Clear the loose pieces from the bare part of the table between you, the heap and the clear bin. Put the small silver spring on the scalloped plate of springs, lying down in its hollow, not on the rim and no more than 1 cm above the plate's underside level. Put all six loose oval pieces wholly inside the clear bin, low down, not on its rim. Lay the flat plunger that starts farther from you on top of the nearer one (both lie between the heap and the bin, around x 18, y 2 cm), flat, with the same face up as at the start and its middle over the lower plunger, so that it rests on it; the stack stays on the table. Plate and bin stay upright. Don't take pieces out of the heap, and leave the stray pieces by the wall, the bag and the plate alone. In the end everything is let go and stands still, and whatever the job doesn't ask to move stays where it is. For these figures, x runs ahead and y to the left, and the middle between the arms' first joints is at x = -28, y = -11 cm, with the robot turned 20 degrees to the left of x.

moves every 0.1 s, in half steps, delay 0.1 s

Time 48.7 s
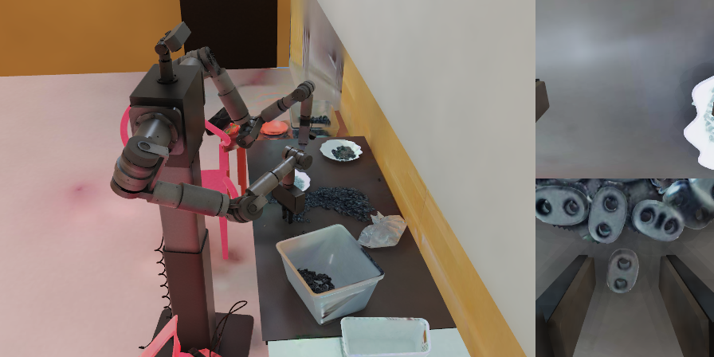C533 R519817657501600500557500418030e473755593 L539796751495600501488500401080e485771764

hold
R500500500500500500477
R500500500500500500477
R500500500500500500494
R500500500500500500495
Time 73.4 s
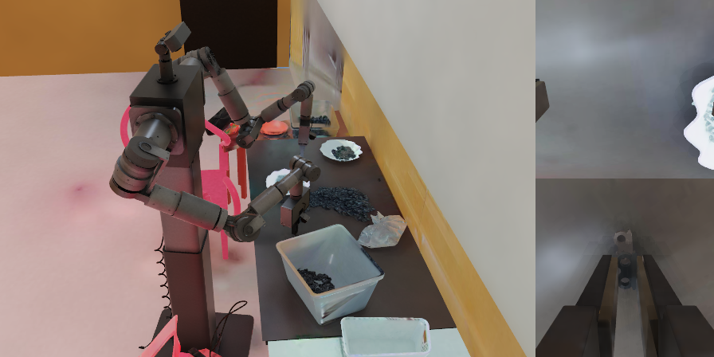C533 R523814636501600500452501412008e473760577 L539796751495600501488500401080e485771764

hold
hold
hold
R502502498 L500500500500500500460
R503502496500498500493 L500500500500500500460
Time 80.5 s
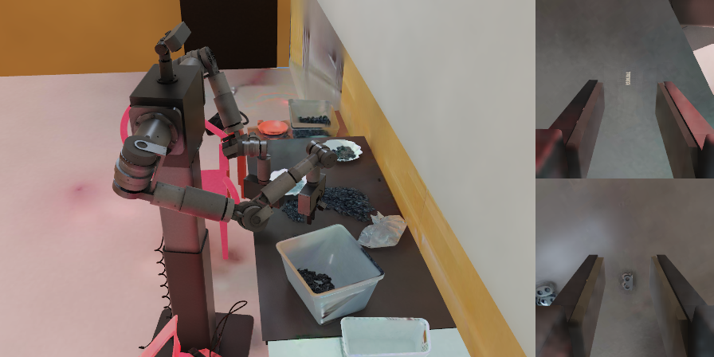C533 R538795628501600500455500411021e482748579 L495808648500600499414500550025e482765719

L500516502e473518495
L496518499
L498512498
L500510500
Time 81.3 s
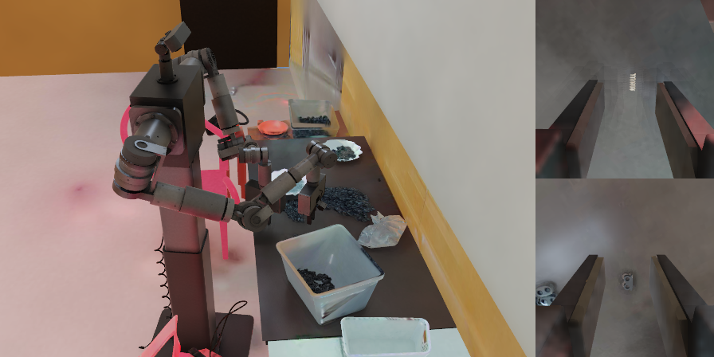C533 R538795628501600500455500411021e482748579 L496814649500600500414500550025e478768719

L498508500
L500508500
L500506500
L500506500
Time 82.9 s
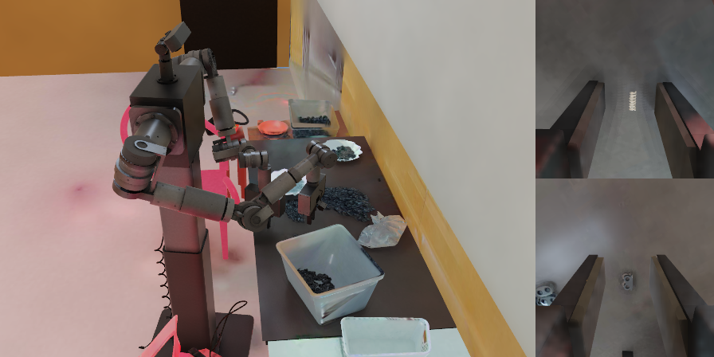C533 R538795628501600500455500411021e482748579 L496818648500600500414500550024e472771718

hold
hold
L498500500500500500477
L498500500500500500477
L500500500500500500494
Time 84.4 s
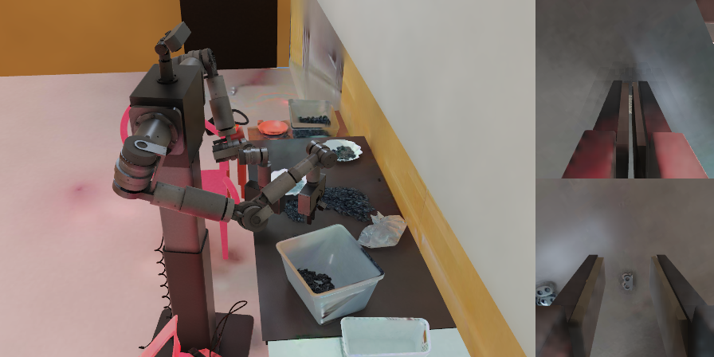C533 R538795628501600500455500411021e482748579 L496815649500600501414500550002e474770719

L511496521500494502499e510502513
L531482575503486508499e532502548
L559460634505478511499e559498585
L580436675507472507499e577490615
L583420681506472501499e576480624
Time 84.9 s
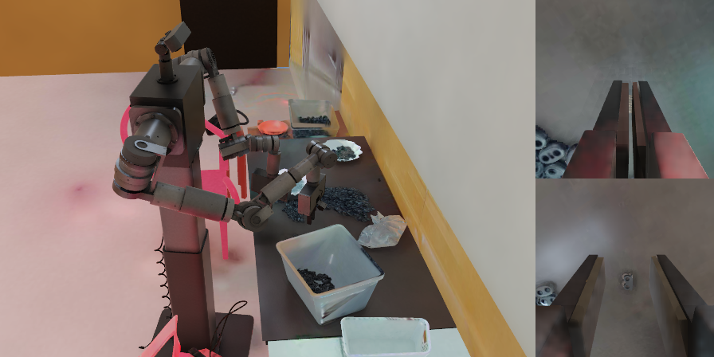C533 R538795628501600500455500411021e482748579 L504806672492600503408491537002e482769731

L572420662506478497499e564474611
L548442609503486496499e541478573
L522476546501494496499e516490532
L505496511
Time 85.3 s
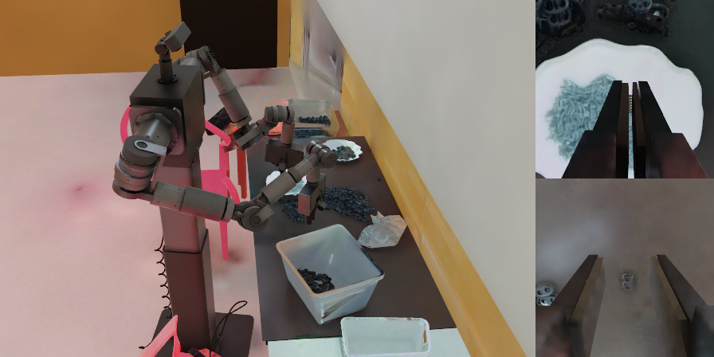C533 R538795628501600500455500411021e482748579 L515795697493600505404491526002e491766748

hold
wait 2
L516544528498484500499e478522535
L542626598498454498499e434556599
L542642630502452498499e421556613
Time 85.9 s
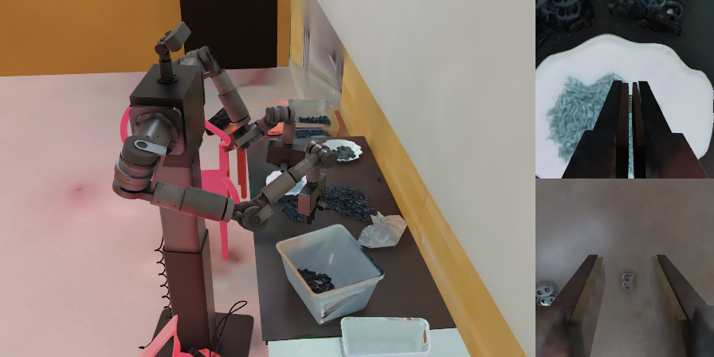C533 R538795628501600500455500411021e482748579 L520805702494600500401494512002e488769754

L512576581504478501499e455528562
L497522527502494502499
hold
hold
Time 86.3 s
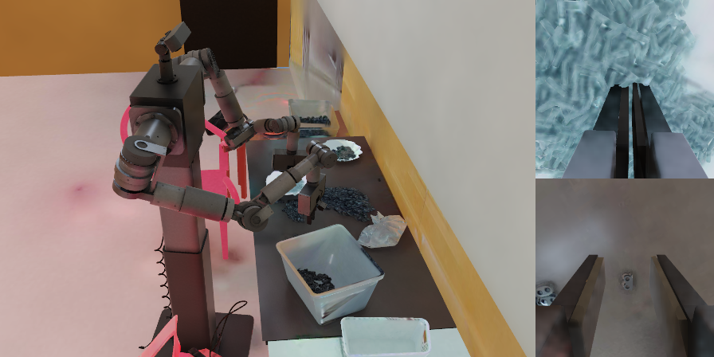C533 R538795628501600500455500411021e482748579 L522816714493600503400493500002e480775765

hold
L500500500500500500523
L500500500500500500523
L500500500500500500510
hold
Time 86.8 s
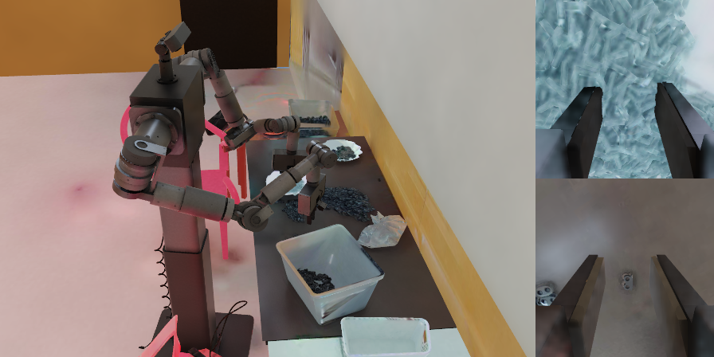C533 R538795628501600500455500411021e482748579 L522816714493600503400493500024e480774765

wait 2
L500488500
L502476500
L504472498
L504470498
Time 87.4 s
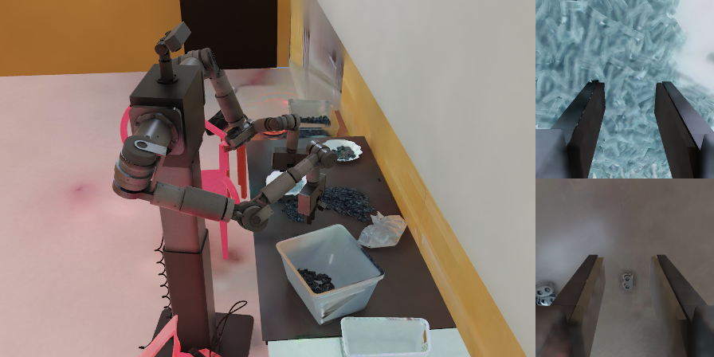C533 R538795628501600500455500411021e482748579 L522812714493600503400493501024e482774764

L504470498
L504470498
L504470498e525482505
L504470498e527480509
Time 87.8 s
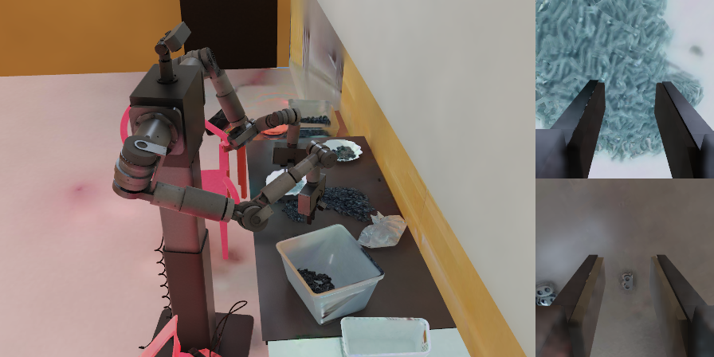C533 R538795628501600500455500411021e482748579 L522806713493600502400493500024e484772763

L506482501
L504496500
hold
hold
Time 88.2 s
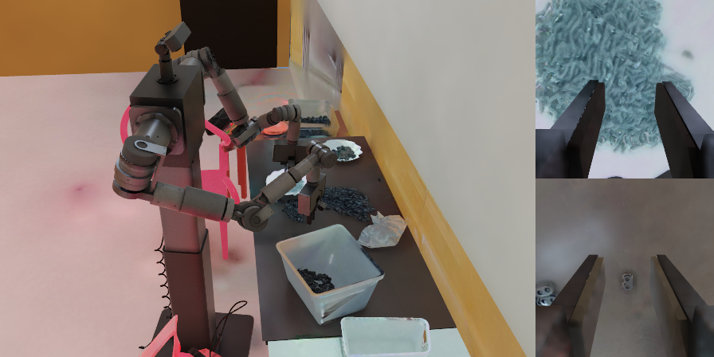C533 R538795628501600500455500411021e482748579 L522804713493600502400493501024e487770763

hold
hold
hold
hold
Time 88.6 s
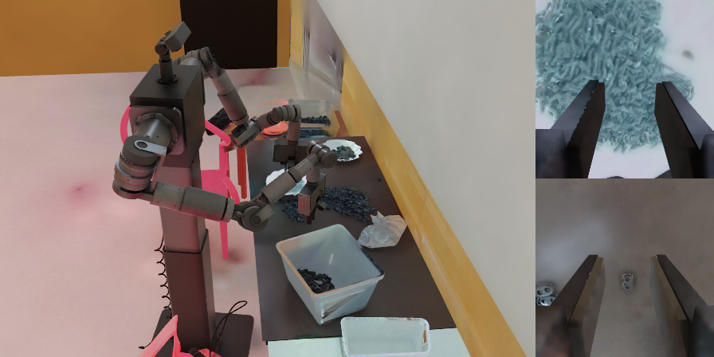C533 R538795628501600500455500411021e482748579 L522804713493600502400493501024e487770763

hold
hold
hold
hold
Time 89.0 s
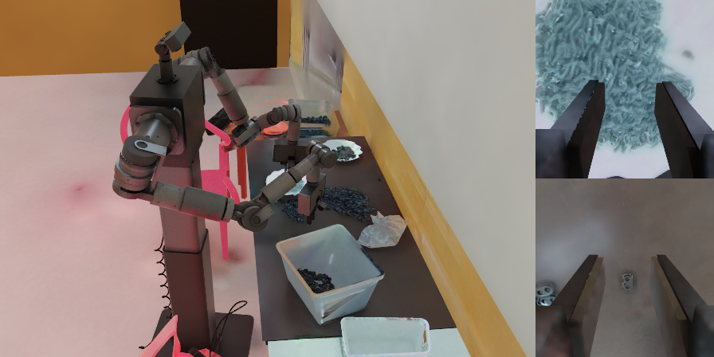C533 R538795628501600500455500411021e482748579 L522804713493600502400493501024e487770763

hold
hold
hold
hold
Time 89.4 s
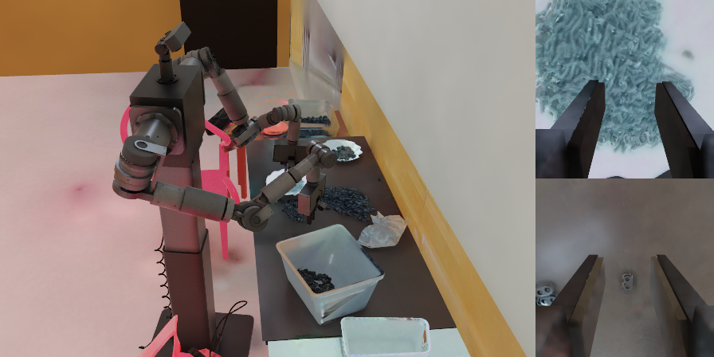C533 R538795628501600500455500411021e482748579 L522804713493600502400493501024e487770763

done
